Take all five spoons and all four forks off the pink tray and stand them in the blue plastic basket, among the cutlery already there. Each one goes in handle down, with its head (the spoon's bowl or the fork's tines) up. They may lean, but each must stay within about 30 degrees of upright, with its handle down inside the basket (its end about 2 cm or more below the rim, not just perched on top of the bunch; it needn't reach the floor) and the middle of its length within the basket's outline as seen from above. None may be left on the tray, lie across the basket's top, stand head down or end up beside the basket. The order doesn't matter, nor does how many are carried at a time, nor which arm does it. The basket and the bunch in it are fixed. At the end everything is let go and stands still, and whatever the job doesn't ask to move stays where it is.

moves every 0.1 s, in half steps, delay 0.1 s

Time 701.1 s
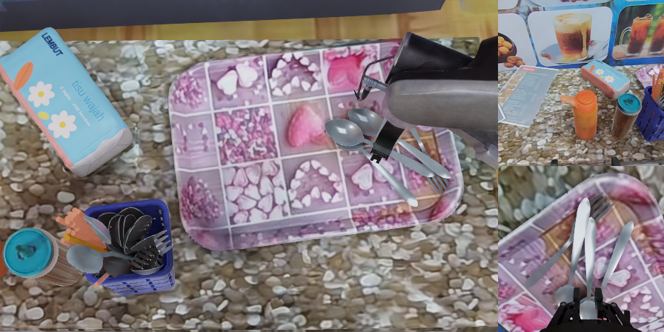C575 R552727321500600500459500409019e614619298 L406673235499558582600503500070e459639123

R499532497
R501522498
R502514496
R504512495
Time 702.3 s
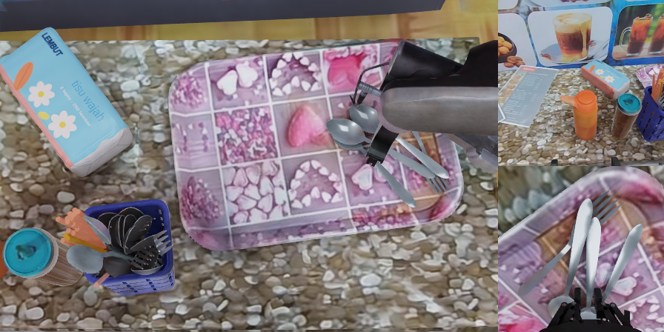C575 R551731321499600500459500409017e612621299 L406673235499558582600503500070e459639123

R503508493498500499483
R504506495499500497490
R504506495499500497490
R504506495498498499490
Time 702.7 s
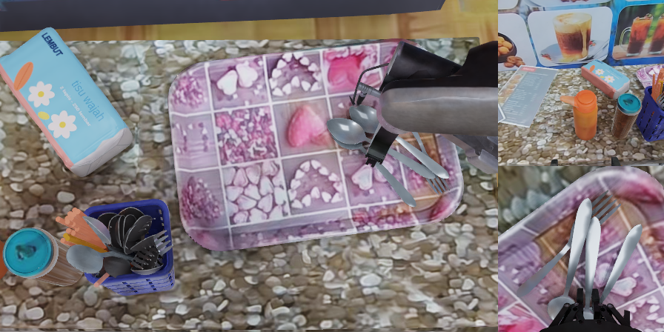C575 R551732321499600500459500409011e612621299 L406673235499558582600503500070e459639123

R504506495
R505506493
R502504494
R499502493
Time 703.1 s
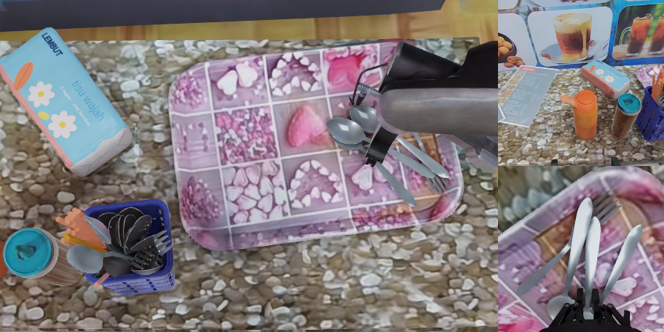C575 R551732321499600500460500409011e611621299 L406673235499558582600503500070e459639123

R496488494
R493472495
R477452499500500504490
R461438505502500512490
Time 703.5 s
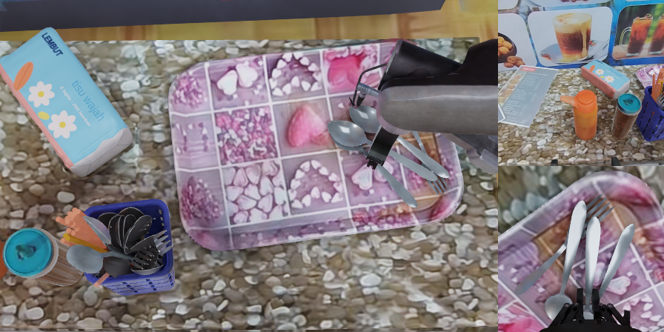C575 R550729319500600498459499409011e612620299 L406673235499558582600503500070e459639123

R431440507500498524490
R404446504498498534490
R379456502499496543490e490494502
R359460502497492551490e482504507
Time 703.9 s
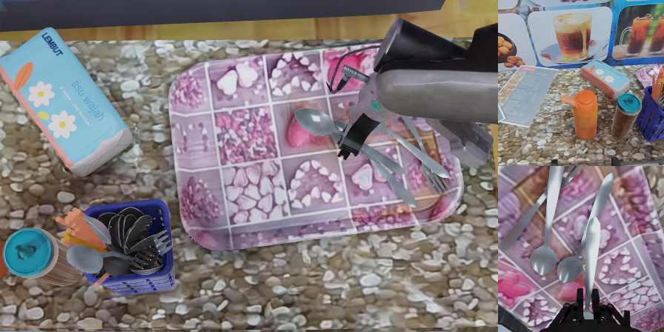C575 R534718320481598498461490408011e612618298 L406673235499558582600503500070e459639123

R359454493497486551490
R364448487496484550490
R371436477495478552490
R374426469497474553490
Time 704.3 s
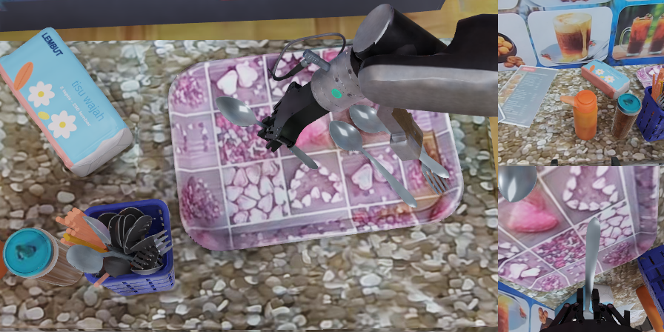C575 R505707318446584492478476406011e609620300 L406673235499558582600503500070e459639123

R386416457498468554490
R397410447500464555490
R415404435500460555490
R429402423502454555490
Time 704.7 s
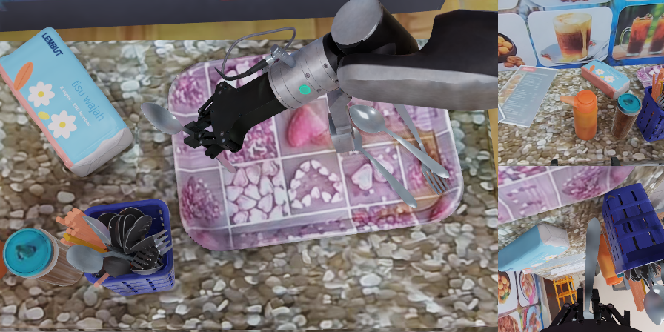C575 R483689309421556474512473404011e605624302 L406673235499558582600503500070e459639123

R454408415507448555490
R473416406509444554490
R492438414511448546490
R501458422511452540490
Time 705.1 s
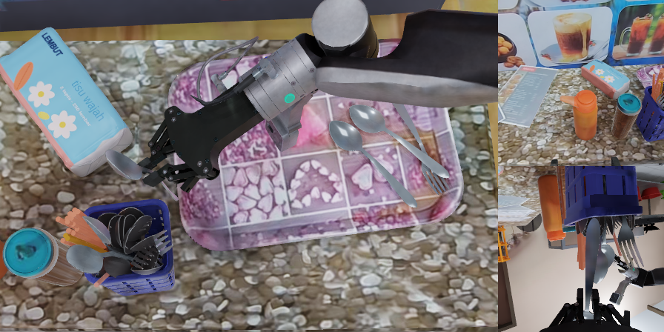C575 R474671291420526445555492417011e599628304 L406673235499558582600503500070e459639123

R506478446508468527490
R506492466504480517490
R505496485501490507490
R498498495
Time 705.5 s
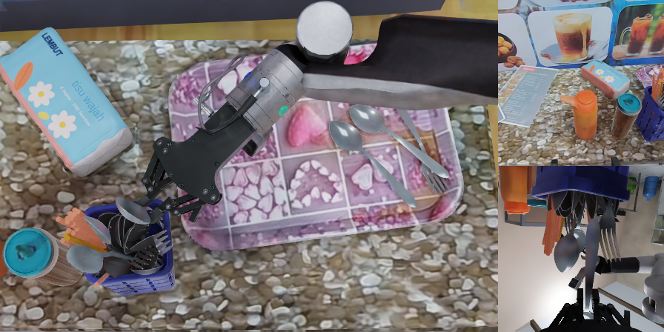C575 R476666281430516430571507430011e595632304 L406673235499558582600503500070e459639123

hold
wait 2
R499504502505498504508
R499510502508498508500
R499520502506498507500
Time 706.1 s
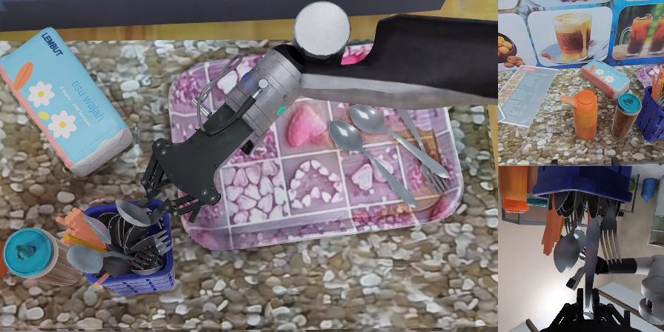C575 R476667281431516430572510431011e594633304 L406673235499558582600503500070e459639123

R498526504502498505500
R498530504
R500530500
R500530500
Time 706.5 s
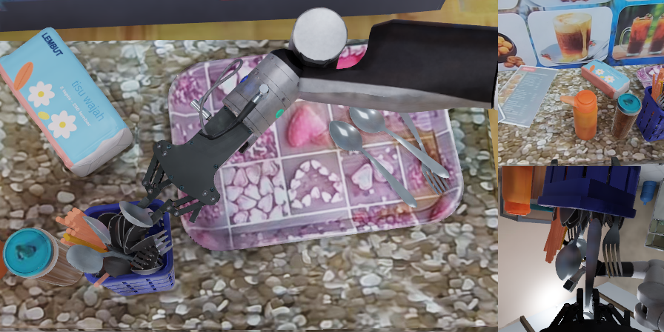C575 R475671282431514429572514432011e592635305 L406673235499558582600503500070e459639123

R499532502501500498508
R498530504
R498528504
R498532504
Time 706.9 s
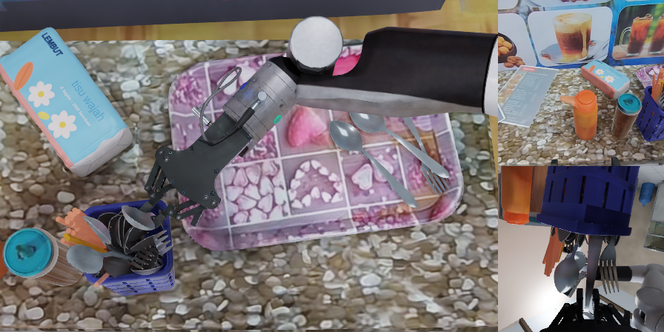C575 R475677282431515429573514433012e591638304 L406673235499558582600503500070e459639123

R498534504
R497538501
R496542500
R496536500
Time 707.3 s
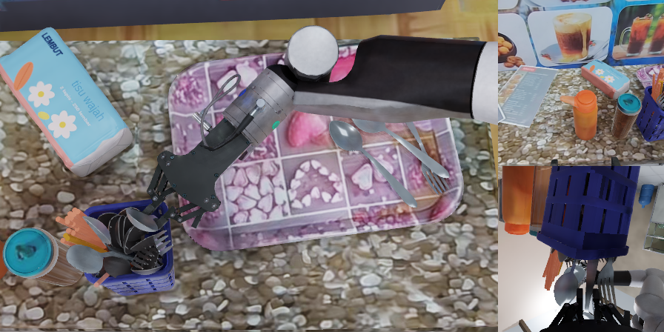C575 R475683282431515429573514433012e589641304 L406673235499558582600503500070e459639123

R497526501
R499514502
R499506502
hold
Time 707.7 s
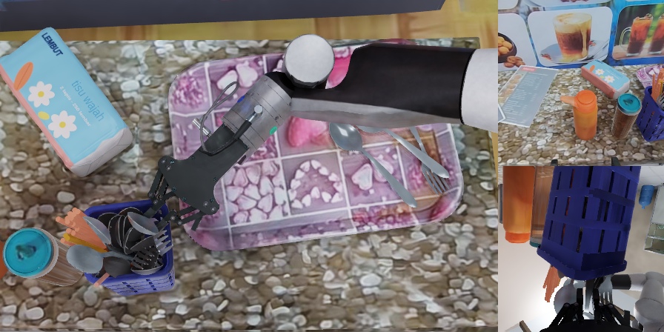C575 R474688283431515429573514433011e587643304 L406673235499558582600503500070e459639123

hold
R500502500500500500533
R500500500500500500533
R501500498500500500523
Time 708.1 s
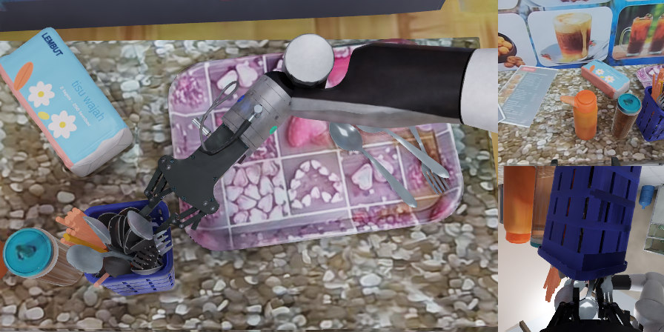C575 R474688283431515429572514433029e587644304 L406673235499558582600503500070e459639123

R501500498500500500506
hold
hold
hold
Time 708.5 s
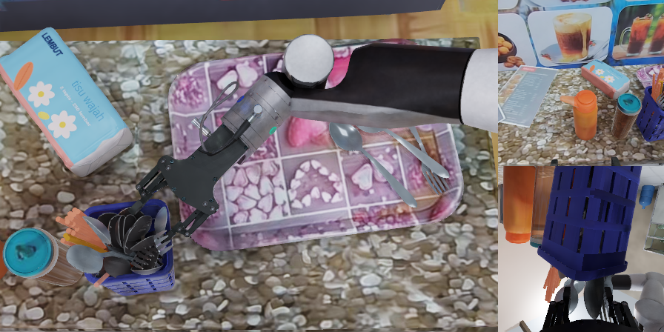C575 R474688283431515429572514432043e587644304 L406673235499558582600503500070e459639123

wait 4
R503500503
R506500507
R514496517500504500500
R521492527500508500500
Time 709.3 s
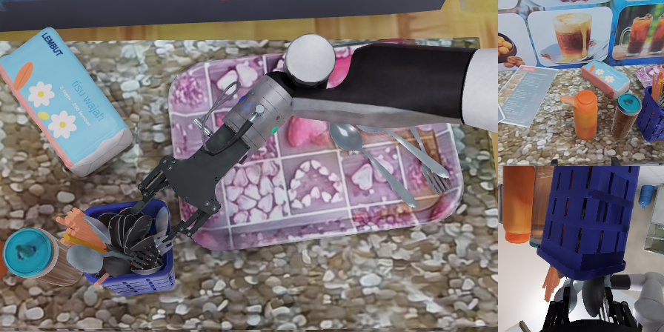C575 R475688283431515429572514432043e589643304 L406673235499558582600503500070e459639123

R526490540495518496500
R528488547492528494500
R524496556484540487500
R518504558478548480500
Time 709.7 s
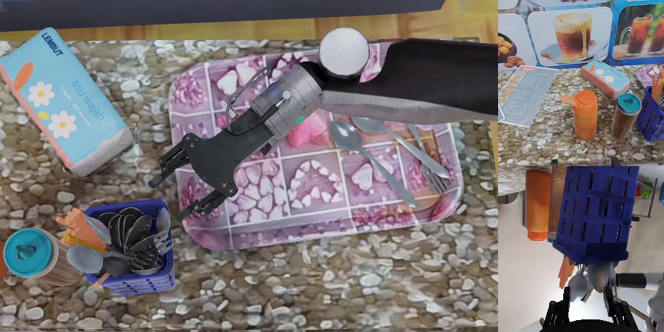C575 R480686291421515441561508421043e598641303 L406673235499558582600503500070e459639123

R520518559476552474500
R521526557475554472500
R529534554475552467500
R536538553475550463500
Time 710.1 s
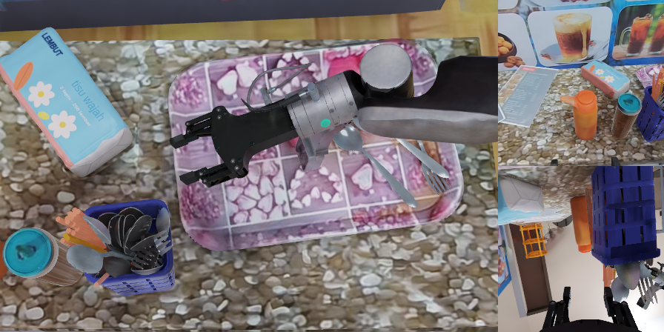C575 R483691304407525472524483404043e611638300 L406673235499558582600503500070e459639123

R547544549478546460500
R553548543480544456500
R563554536479542452500
R570552530482536451500
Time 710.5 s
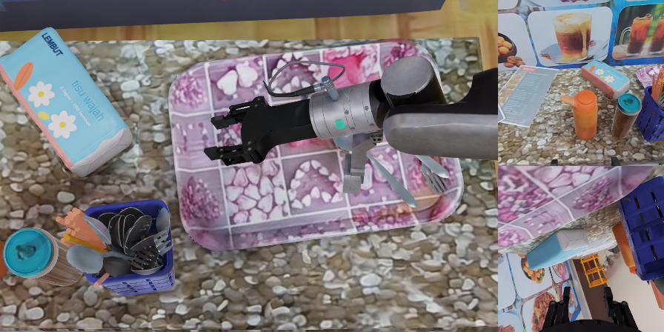C575 R494703314414552498481466408043e619633297 L406673235499558582600503500070e459639123

R580552522484532447500
R587552516483528445500
R595546506482522440500
R601542504483518438500
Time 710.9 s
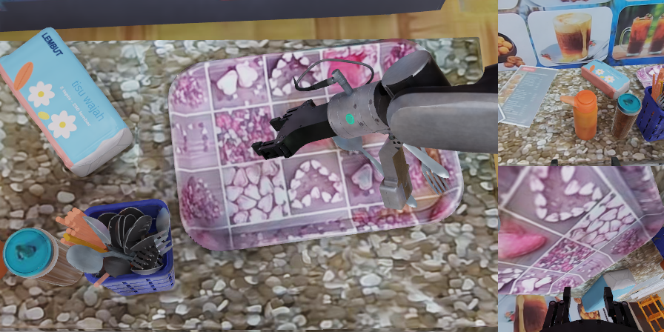C575 R512715318444582506446469422043e619628297 L406673235499558582600503500070e459639123

R605532500485510439500
R612530494484504436500
R599520493485500443500
R587512494488496451500
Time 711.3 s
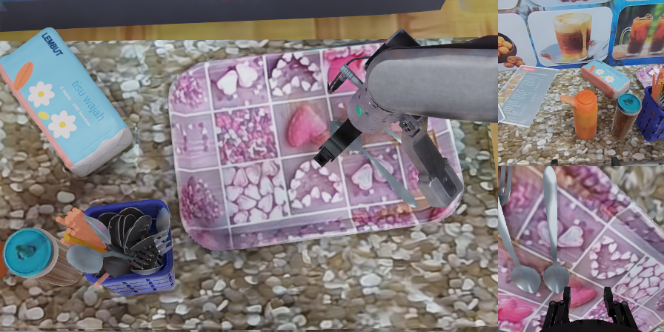C575 R536723317487599496430488429043e612623299 L406673235499558582600503500070e459639123

R563506497493496466500
R539502500494496478500
R515500500498498490500
hold
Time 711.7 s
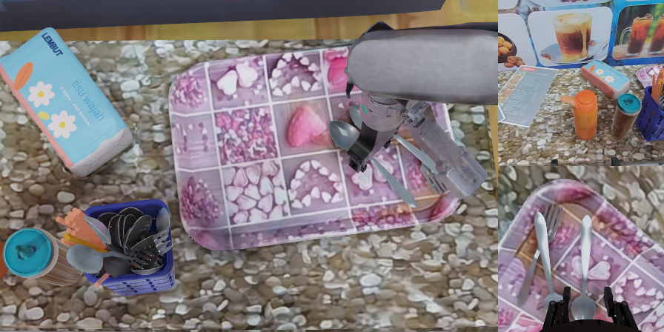C575 R548725316509599490430499428043e605619301 L406673235499558582600503500070e459639123

hold
hold
hold
R498504499498500499474
R500508500498500499474
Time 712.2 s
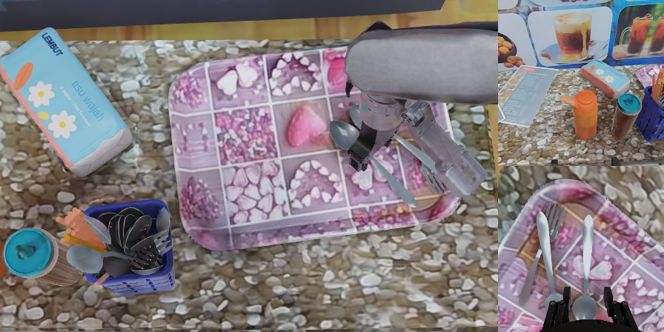C575 R548724316510599491431500428039e605619301 L406673235499558582600503500070e459639123

R500522500498502499483
R501532498500504500500
R499536497
R500536496
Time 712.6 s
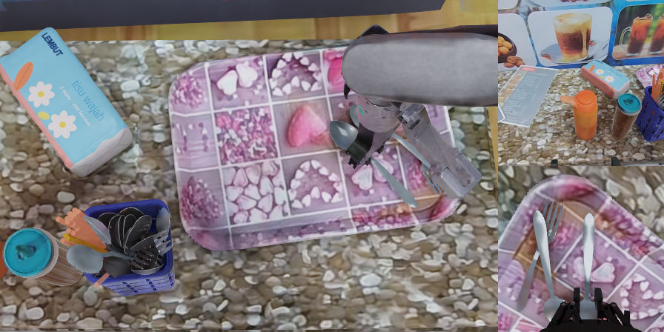C575 R548729316510599491429500429019e603621302 L406673235499558582600503500070e459639123

R500528496
R500520496
R498510499
R498504499
